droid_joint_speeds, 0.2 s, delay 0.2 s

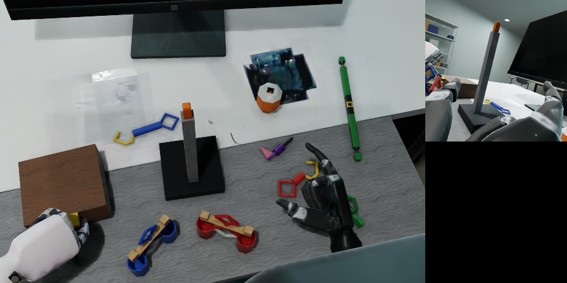R joints 1 1 2 -3 5 -21 3, 396 -123 148, 49 79 37, 77 -59 24, 95, tips 3 63 175, 4 179 178, -7 91 119, -27 92 121, -46 95 119. L joints -25 69 -37 -9 94 -22 26, 410 290 81, 64 5 -77, 7 -100 -1, 63, tips 13 89 166, 15 174 169, 22 103 108, 41 105 108, 58 110 104. Camera 107 80 868, 47 -10 -88, -20 -98 0

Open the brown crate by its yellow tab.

[0.00, 0.00, 0.00, 0.00, 0.00, 0.00, 0.00, 0.00, 0.000, 0.000, 0.000, 0.000, 0.000, 0.000, 0.000, 0.000, 0.000, 0.000, 0.000, 0.000, 0.000, 0.000, 0.000, -0.23, 0.00, -0.45, 0.16, -0.05, 0.24, 0.04, 0.34, 0.000, 0.000, 0.000, 0.000, 0.000, 0.000, 0.000, 0.000, 0.000, 0.000, 0.000, 0.000, 0.000, 0.000, 0.000]
